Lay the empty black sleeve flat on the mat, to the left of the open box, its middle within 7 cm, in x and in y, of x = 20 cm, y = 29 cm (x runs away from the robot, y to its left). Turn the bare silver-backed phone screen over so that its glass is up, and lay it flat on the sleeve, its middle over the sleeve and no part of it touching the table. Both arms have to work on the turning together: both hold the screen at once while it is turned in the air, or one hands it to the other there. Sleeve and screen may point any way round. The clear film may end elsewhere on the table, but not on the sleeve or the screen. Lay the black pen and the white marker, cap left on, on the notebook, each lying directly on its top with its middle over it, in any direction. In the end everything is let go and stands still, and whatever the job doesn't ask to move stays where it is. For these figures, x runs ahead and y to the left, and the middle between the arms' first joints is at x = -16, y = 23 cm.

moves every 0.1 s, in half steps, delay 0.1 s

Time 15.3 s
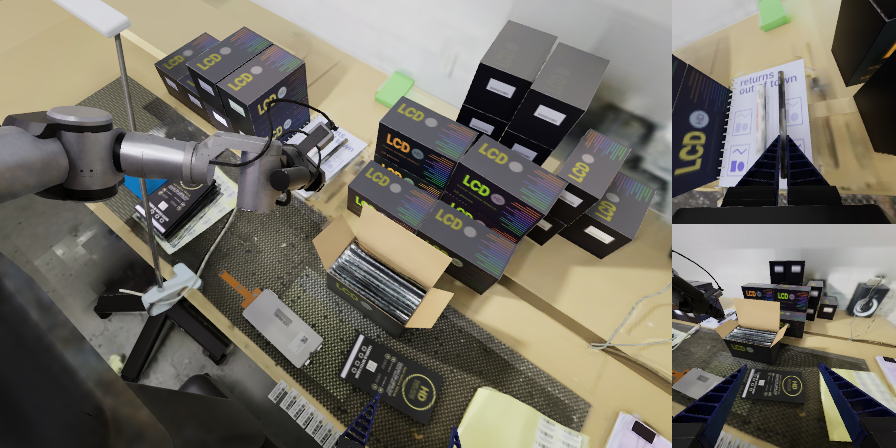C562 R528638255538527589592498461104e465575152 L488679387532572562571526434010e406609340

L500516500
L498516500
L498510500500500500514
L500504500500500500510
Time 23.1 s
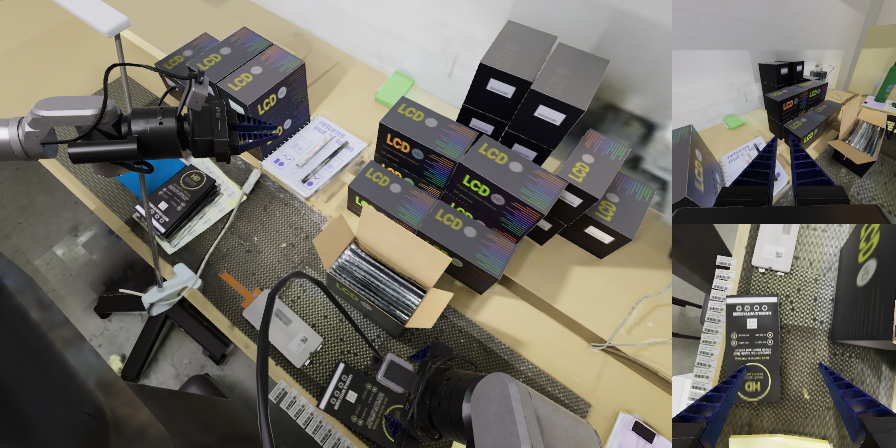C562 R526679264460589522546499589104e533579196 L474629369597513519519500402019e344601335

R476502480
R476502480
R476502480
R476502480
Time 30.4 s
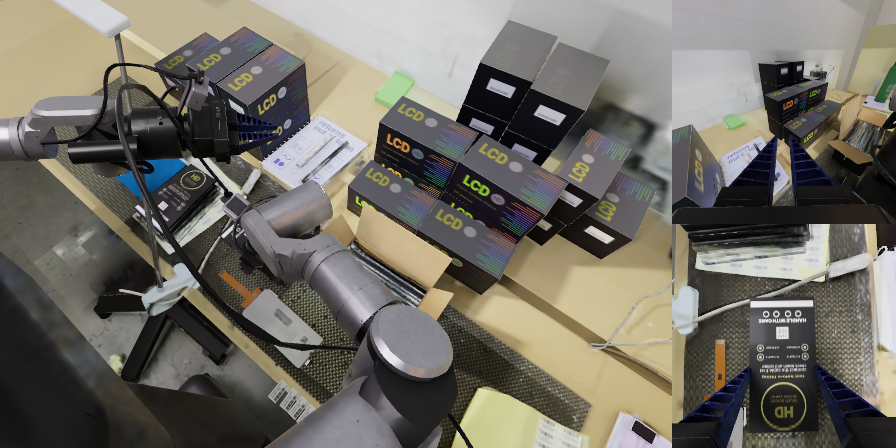C562 R461684335465589530563499578086e513599262 L474629369597513519519500402019e344601335

R500514500
R500512498
R500506498500500502514
R500504496500500502512
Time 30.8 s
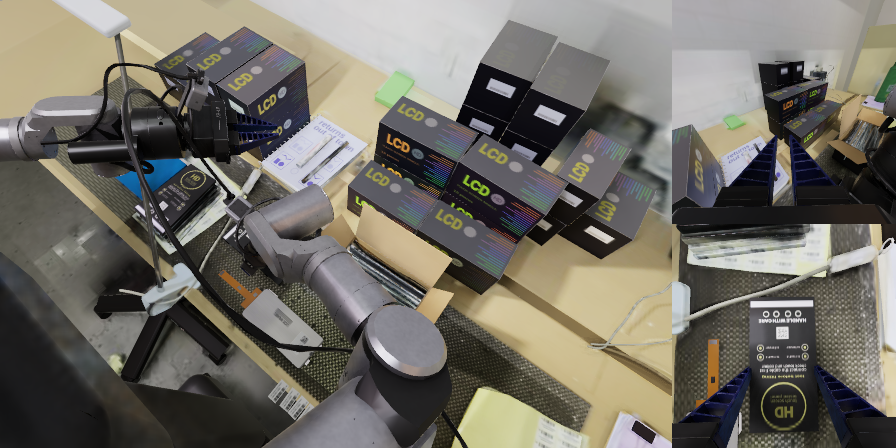C562 R461686336465589530563499578088e513600262 L474629369597513519519500402019e344601335

R500502498500500500508
hold
hold
hold
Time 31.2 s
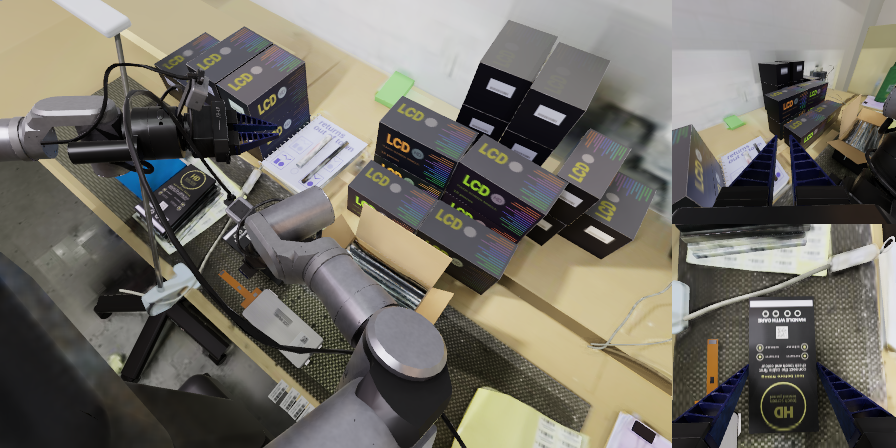C562 R461686335464588530563499578096e513600261 L474629369597513519519500402019e344601335

R498492496
R498482494
R500476496
R500476500
R500476500
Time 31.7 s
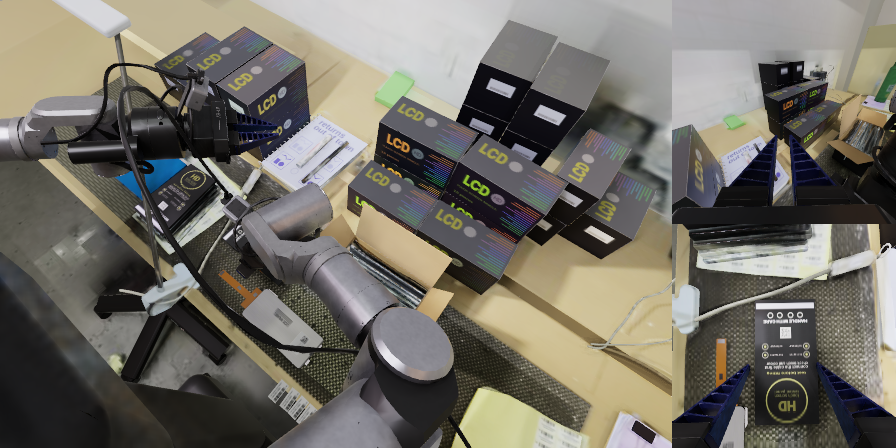C562 R460682334464589530563499578096e515598261 L474629369597513519519500402019e344601335

R500476498
R500484498
R502494500
hold
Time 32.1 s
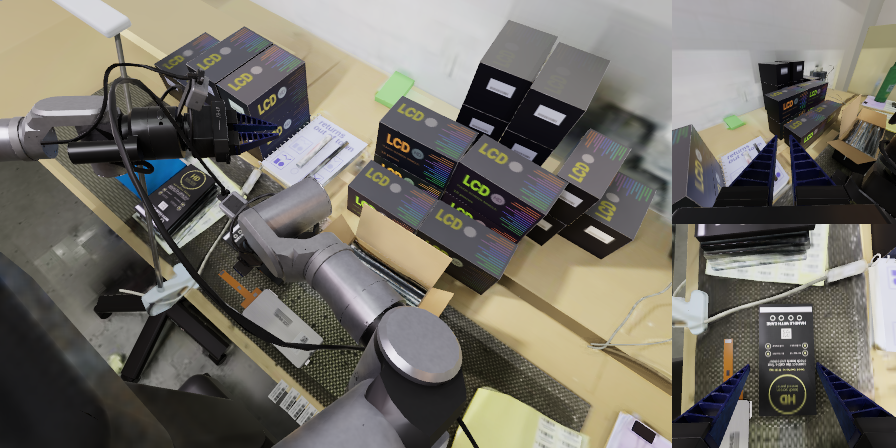C562 R460679334464588530563499578096e516597261 L474629369597513519519500402019e344601335

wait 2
R503500490498500498500e502494500
R507502461491498493500e512484499
R514504421485496485500e522472496
R524506388480496477500e529462492
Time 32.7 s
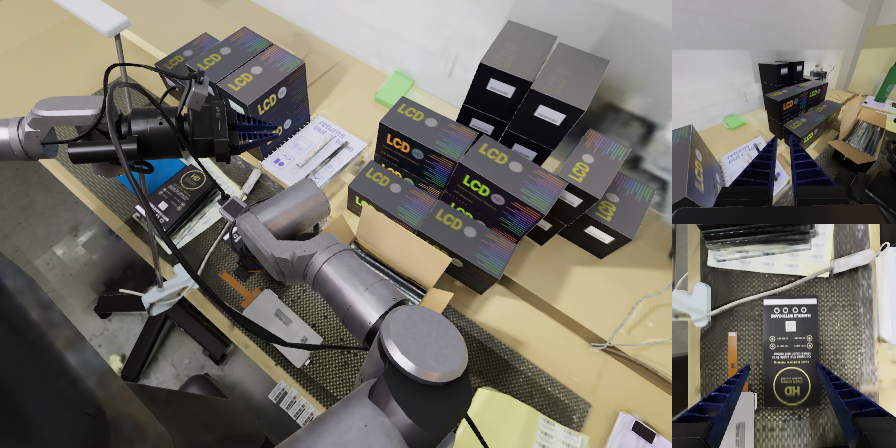C562 R462680326469592525563500578096e518594260 L474629369597513519519500402019e344601335

R536504367478498474500e531456488
R544500360478500474500e531452486
R549496370482502475500e529454486
R542494393486502479500e521464486
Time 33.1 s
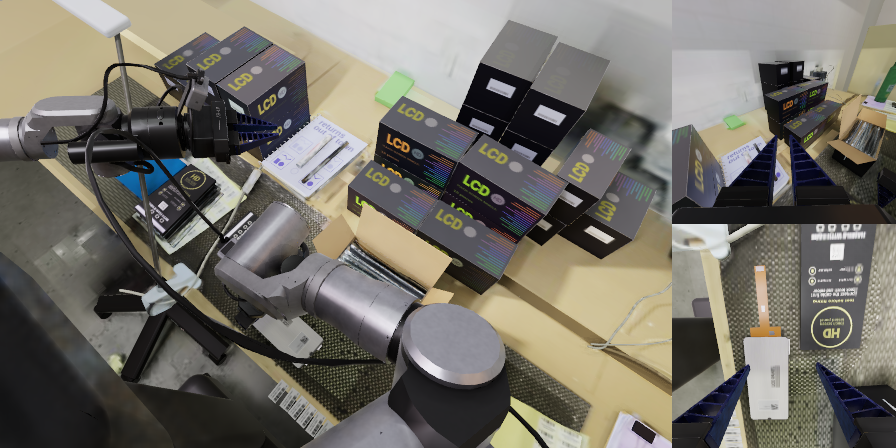C562 R472680297489599510565500576096e524585258 L474629369597513519519500402019e344601335

R527494430491500487500e513478491
R510496471496498494500e504490498
R502498496
hold
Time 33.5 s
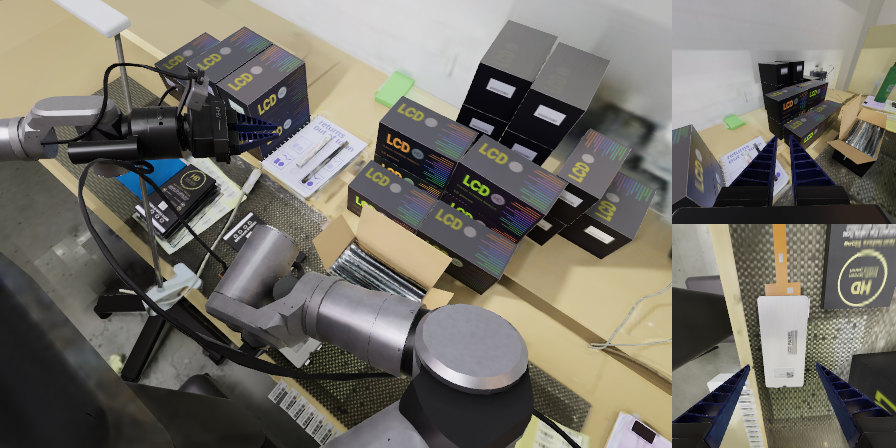C562 R475679291493600507565499576096e526582256 L474629369597513519519500402019e344601335

hold
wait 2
R502512500500500500489
R506524500500502500489
R502518498500502502493
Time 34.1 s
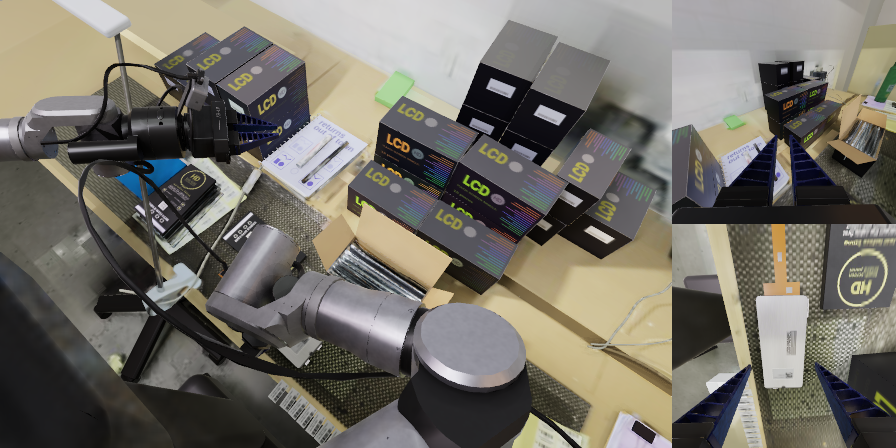C562 R475681291493600507565499576087e526583256 L474629369597513519519500402019e344601335

R500518498
R500520498
R500520496
R498516498
